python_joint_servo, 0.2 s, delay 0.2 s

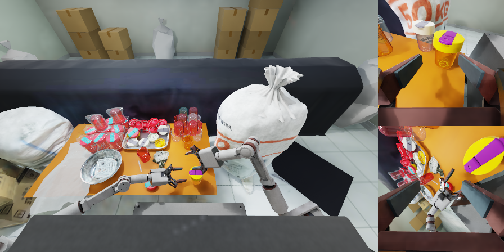R joints 119 -83 -116 -108 42 91 92, 442 -2 227, 28 61 -74, -65 -44 -62, 77. L joints -83 -64 140 -111 -53 27 40, 425 37 95, 26 -88 -40, -94 -33 11, 69. Torso joints 193. Base. Camera 115 -1 842, 68 1 -73, 0 -100 0
right.servo_j([2.070, -1.454, -2.025, -1.886, 0.740, 1.588, 1.598])
right.gripper.move(0.077)
left.servo_j([-1.451, -1.109, 2.450, -1.936, -0.933, 0.477, 0.702])
left.gripper.move(0.069)
torso.move(0.193)
base.move(0.000, 0.000, 0.000)

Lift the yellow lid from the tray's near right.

right.servo_j([1.898, -1.310, -1.995, -1.672, 1.337, 1.095, 0.785])
right.gripper.move(0.078)
left.servo_j([-1.514, -1.116, 2.487, -2.161, -0.241, 0.914, -0.348])
left.gripper.move(0.023)
base.move(0.000, 0.000, 0.004)
